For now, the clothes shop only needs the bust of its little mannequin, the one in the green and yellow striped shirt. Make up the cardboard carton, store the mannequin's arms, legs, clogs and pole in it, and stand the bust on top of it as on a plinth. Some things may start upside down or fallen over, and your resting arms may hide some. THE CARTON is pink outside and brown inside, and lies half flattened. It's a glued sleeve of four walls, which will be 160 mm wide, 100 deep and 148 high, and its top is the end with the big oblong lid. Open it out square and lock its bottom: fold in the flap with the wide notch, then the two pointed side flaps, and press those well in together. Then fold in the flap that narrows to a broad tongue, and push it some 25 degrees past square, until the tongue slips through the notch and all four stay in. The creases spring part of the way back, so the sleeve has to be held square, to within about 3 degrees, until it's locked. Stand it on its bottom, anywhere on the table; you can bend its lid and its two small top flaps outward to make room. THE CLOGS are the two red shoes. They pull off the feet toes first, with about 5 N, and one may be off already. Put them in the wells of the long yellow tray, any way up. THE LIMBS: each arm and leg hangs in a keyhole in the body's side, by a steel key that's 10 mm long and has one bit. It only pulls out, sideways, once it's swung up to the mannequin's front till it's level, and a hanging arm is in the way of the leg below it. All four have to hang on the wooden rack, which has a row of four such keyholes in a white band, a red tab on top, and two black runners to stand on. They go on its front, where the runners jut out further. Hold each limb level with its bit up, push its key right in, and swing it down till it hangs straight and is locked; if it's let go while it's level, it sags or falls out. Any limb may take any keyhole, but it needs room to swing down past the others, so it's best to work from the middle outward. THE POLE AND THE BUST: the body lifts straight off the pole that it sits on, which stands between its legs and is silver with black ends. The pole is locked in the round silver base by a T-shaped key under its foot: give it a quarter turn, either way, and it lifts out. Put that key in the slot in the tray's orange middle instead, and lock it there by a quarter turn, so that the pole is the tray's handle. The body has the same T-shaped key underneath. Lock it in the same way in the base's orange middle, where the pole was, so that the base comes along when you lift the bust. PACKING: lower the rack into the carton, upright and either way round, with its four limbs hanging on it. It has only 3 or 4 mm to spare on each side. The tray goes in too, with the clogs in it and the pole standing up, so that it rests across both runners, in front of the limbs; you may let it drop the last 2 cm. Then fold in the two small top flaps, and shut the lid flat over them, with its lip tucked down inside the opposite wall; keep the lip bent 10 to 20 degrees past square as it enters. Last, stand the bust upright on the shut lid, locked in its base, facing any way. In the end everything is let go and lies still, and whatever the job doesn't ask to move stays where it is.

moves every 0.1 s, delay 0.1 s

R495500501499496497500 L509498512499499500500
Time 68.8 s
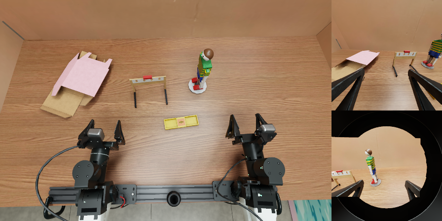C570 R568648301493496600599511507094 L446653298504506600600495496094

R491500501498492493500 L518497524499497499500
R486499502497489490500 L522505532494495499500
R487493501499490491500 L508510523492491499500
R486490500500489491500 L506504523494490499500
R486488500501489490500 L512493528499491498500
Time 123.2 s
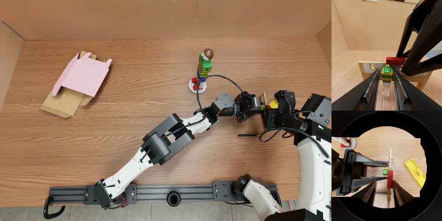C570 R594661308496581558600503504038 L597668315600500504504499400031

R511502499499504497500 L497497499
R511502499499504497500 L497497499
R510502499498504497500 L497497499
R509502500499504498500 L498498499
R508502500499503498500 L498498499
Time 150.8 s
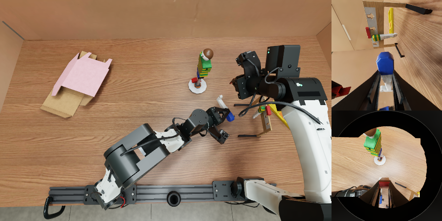C570 R563638329481582554593496537018 L562671312587522544478597494025

R544505505492502488500
R548504504491502487500
R549505503491502486500
R549508502490501486500
R549509501489501486500
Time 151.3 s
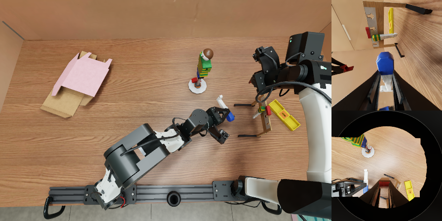C570 R580638328494589544593489535018 L562671312587522544478597494025

R550512499488500486500
R550514498487499486500
R549515497487499487500
R548518495486499487500
R548521493484499488500
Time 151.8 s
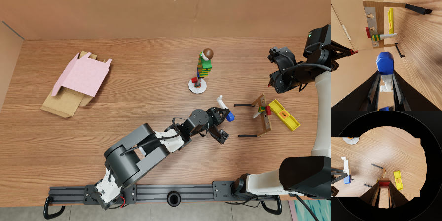C570 R597641327506595530592483536018 L562671312587522544478597494025

R545521492484498489500
R545524491484498489500
R544526489483497489500
R541525488483498491500
R539528487482497492500
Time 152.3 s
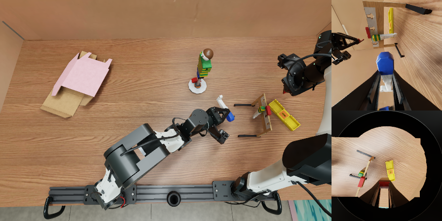C570 R612648323516598512589481541018 L562671312587522544478597494025

R539530486481497492500
R535530486482497493500
R532534484481497494500
R530537482481496495500
R529541479479496496500
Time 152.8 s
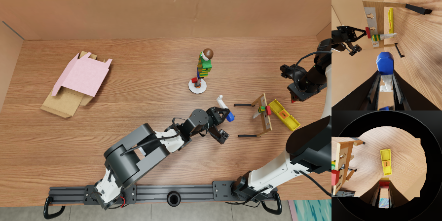C570 R624658319521598494587484547018 L562671312587522544478597494025

R526545477478496497500
R522546477479496498500
R518543479481496499500
R515536481483497499500
R512529484486497499500
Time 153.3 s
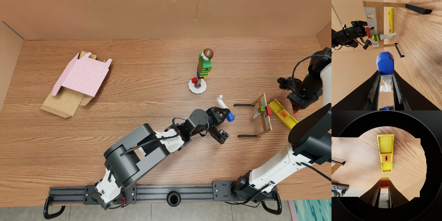C570 R631671313523594476585493552018 L562671312587522544478597494025

R511526486488498499500
R511525488489498499500
R511524488490498500500
R510523489490498500500
R509521489490498499500
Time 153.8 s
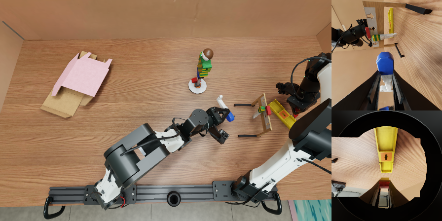C570 R634675311523593470584496555018 L562671312587522544478597494025

R509521490491498499500
R510521491491499499500
R509519490491499500500
R507517491492499500500
R506512494495499499500
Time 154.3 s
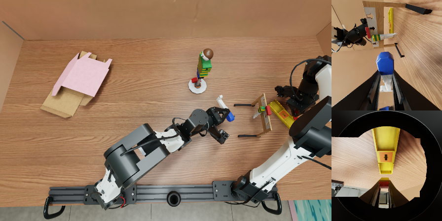C570 R635679310523591466583500556018 L562671312587522544478597494025

R506510495496499498500
R505510494495499499500
R505509494495499499500
R504509494495500499500
R502508496497500500500
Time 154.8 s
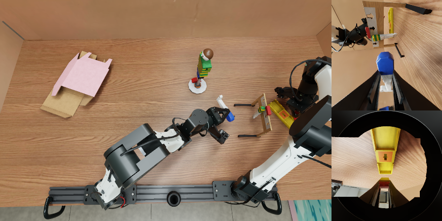C570 R636680309525590464583500556018 L562671312587522544478597494025

R501504497
R499502498
R499502498
R499502499
hold
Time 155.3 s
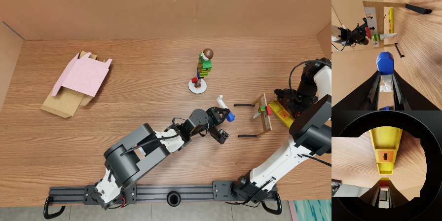C570 R637681308525589462583501556018 L562671312587522544478597494025

hold
hold
R499505501500501500500
R499511502500501499500
R499515502
R498516501499502499500
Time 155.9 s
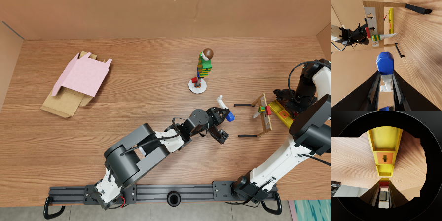C570 R637684309525589463583501556018 L562671312587522544478597494025

R500513499
R502510498
R503498498501501498500
R505488498503500497500
R506488497503500497500
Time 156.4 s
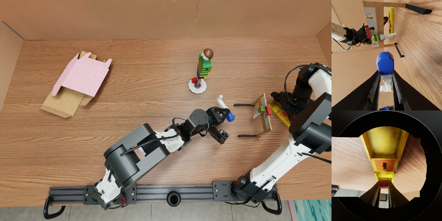C570 R637688308525589462583501556018 L562671312587522544478597494025

R506487496503500497500
R505488497502500498500
R504489498502499498500
R504491500502499498500
R503494499
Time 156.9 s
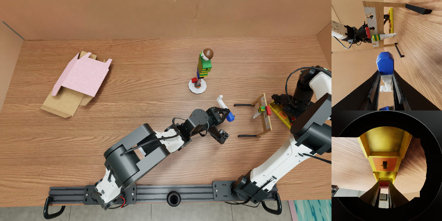C570 R638690306524589460583502556018 L562671312587522544478597494025

R503495499501500499500
R502495498
R502495499
R501495500
R501495500501500499490
R500495500
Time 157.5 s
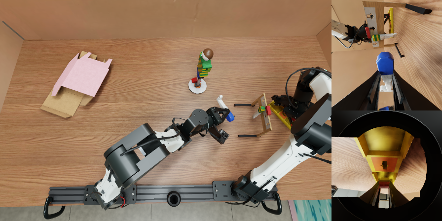C570 R639691305525588460583502556019 L562671312587522544478597494025

R500495500501500499504
R500494500
R500495500
R500495501502500500490
R500495501502500500514
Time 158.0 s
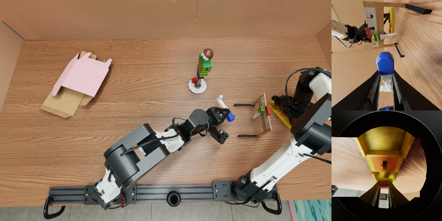C570 R639691305525588460583502556018 L562671312587522544478597494025

R500495501502500500510
R500495502502500500506
R500495503
R500496503
R500498502
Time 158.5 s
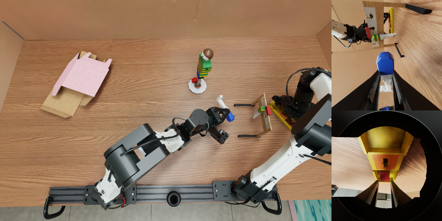C570 R639690305525588461583502556028 L562671312587522544478597494025

R501499502
R501499502
hold
R501499501
R501499502
hold
R501499501
R501499501
R501499501
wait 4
R503490504502500498500 L513497507501505497490
R505481507503500497500 L526494515502511495490
R505481507504500497500 L528494516502512495490
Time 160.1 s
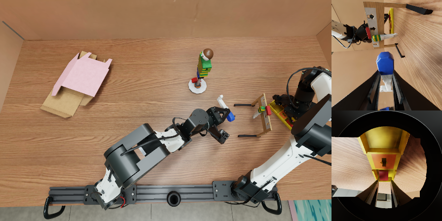C570 R640688307526589463583499556028 L565670314589520542480598496025

R501483502 L530498518501514495490
R498487498 L534501517500517495490
R498493497 L528502513499515495490
R496490499500501502500 L528502513499516495490
R492486499502502503500 L532501514499518494490
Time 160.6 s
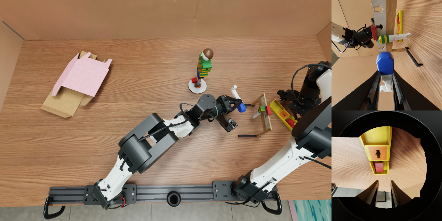C570 R641682307528590465583496556028 L576668321595513528487599500025

R493488500502502503500 L526502512499514495490
R487488496505505505512 L526504512498515495490
R480490491507507507512 L530503515498517495490
R481494490505507507506 L524503512498514496490
R480492493509509507500 L510506505497509498490
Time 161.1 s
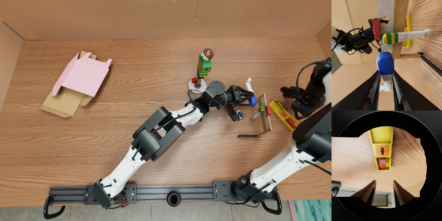C570 R637674307523593473585494553040 L588666329599505511494600504025

R478491497513510508500 L503506499497506499490
R474487497516511509500 L502506500497504499490
R473483498518512509500 L502507501498502500490
R471484498518512511500 L501508502
R470487499518512512500 L500508502
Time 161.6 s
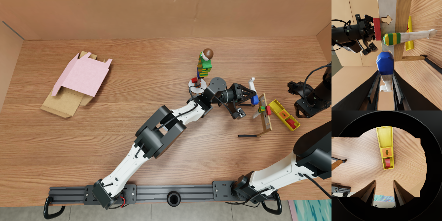C570 R631664307516598492590489542040 L589666328600505507495600503025

R470490500517512512500 L500505503
R469490500517512513500 L500501502
R468491500517512513500
R468491500518512513500
R467493501518511514500
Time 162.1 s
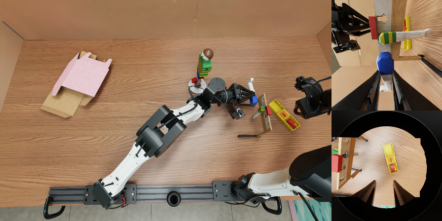C570 R622655307508598518595487527040 L589668329600505507495600501025

R467494501517511514500
R463497502517510515500
R460498503516510515500
R458502503516510516500
R460506503514509516500
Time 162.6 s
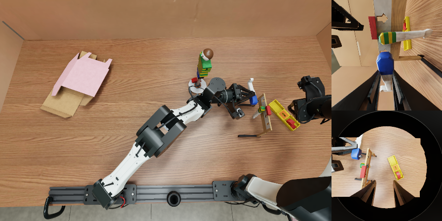C570 R611648308504589545599489512040 L589668329600505507495600501025

R465511502509507515500
R472518500505505512500
R477523500502505510500
R479524498500504509500
R482523498499503508500
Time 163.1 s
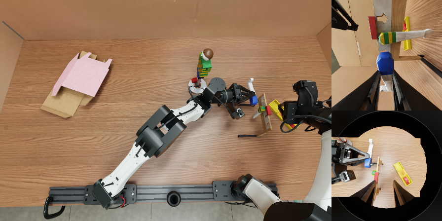C570 R603649308502583556600495504040 L589668329600505507495600501025

R484521498498503507500
R485521499498502506500
R485521498498502506500
R486521497498503506500
R488520497497502505500
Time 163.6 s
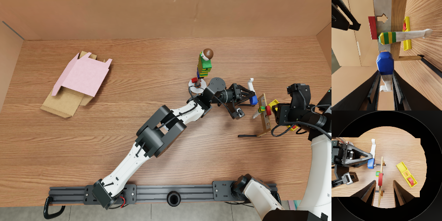C570 R600652308502581559600497502040 L589668329600505507495600501025

R491518498497502505500
R493516498496501504500
R493516498496501504500
R493515498496501504500
R494515498496501504500
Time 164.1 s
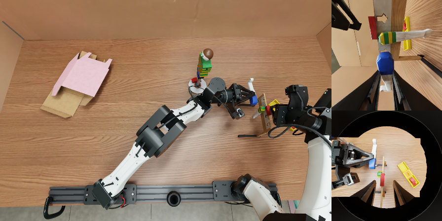C570 R599653308501580559600498501040 L589668329600505507495600501025

R496512498496501503500
R498509499497500502500
R499507499
R500506499
R500504500
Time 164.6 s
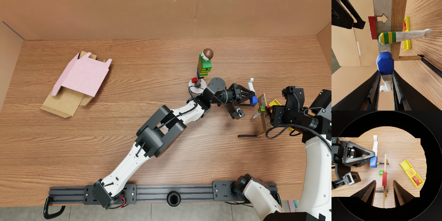C570 R598656308500582557600500500040 L589668329600505507495600501025

R500502500
hold
hold
hold
R501505500499501499500 L503499500499501499490
R503509501498502498500 L506499500
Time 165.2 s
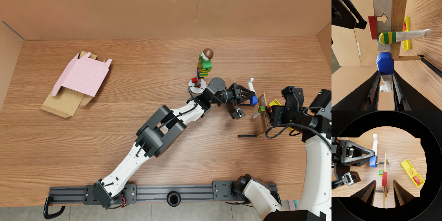C570 R598656308499582557600501500040 L589667329600505507495600502025

R502512503498502499500 L508500500
R502512504 L508508500497501501490
R501509503 L506514499496501502490
R501507503 L504517498496501502490
R501506505 L503518497496501502490
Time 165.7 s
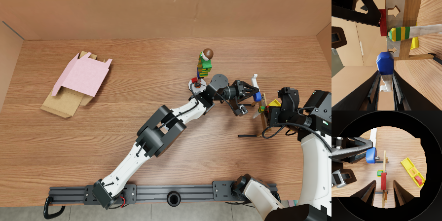C570 R598661308501584555600500499040 L591663330600503507497600503025

R500505505 L503517497496501502490
R498503505 L503516496496501502490
R497500507503500501500 L503515496496501501490
R498499506503500501500 L502513496497501501490
R498499504 L502508496
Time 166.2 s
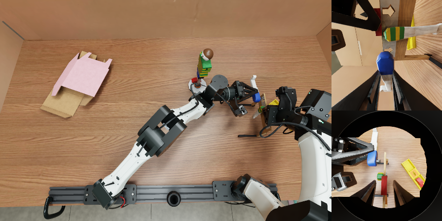C570 R598662310501583556600499499040 L591667330600505507495600500025

R498498503 L502501497
R498498503 L501499498
R498498503
R498498503
R498498502
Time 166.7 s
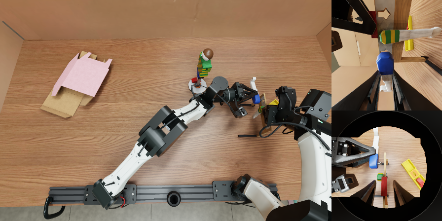C570 R598662311501583556600500499040 L591667329600504506496600500025

R499499501
hold
hold
hold
hold
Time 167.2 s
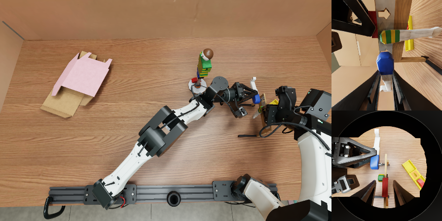C570 R597662311500582557600501500040 L591667329600504506496600500025

R500500500500500500461 L502501499
R500500500500500500461 L504501497
R500500500500500500486 L504500497
R501499500500500499490 L503499498
R500499500500500499490 L502498500
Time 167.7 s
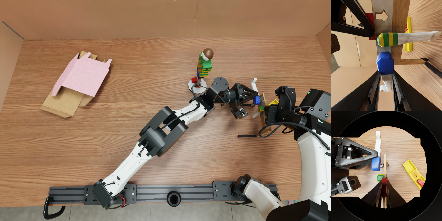C570 R597662311499582557600501500011 L592668328600504505496600500025

R500499500500500499490 L501498501
L500498502
L500499502
hold
hold
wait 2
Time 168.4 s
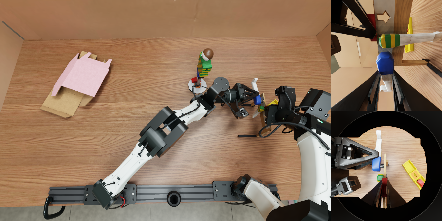C570 R597662311500582557600501500011 L593667329600504505496600500025

L501501501
L502501501
L502500501
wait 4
L503501498
L505501498
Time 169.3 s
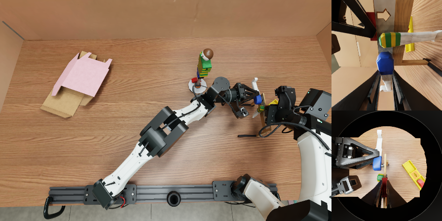C570 R597662311500582557600500500011 L593667329600504506496600500025

L506501497
L506500497500500500504
L506500498500500500490
L506500497500500500493
L505500497500500500493
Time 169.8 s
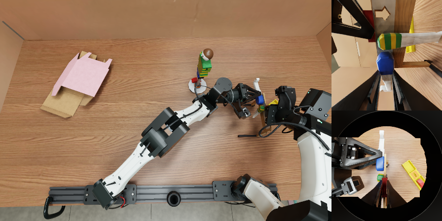C570 R597662311501582557600500499011 L595668329600504506496600500025

L503500497500500500493
L503500497
L502501497
L502500497
L502500497
L502500497
L502500497
L502501498
L502500498
L501502495492502500490
L500504494484504501490
L499506494477504501490
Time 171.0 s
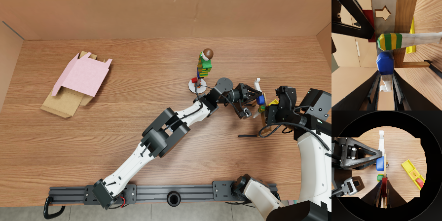C570 R598662311501582557600500498011 L596668328600505506496600495025

L499506495473504501490
L498508495471503501490
L497509494470503501490
L496512493469503501490
L496514492469503502490
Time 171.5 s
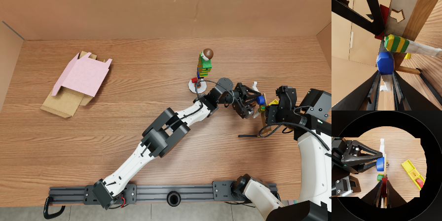C570 R598662311501582557600500498011 L596670328600507505495593464025

L495515491468503502490
L495516491468503503490
L494519489467503503490
L493521487467504504490
L494519486468504503490
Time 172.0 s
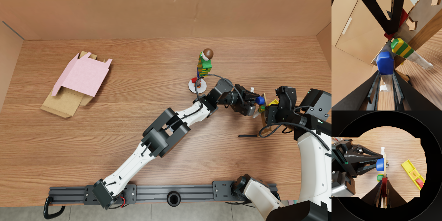C570 R597662311501582557600500499011 L595672327600508502495574433025

L495516485469504502490
L495513484469504502490
L496511483469505502490
L496506483469505502490
L496501483470505501490
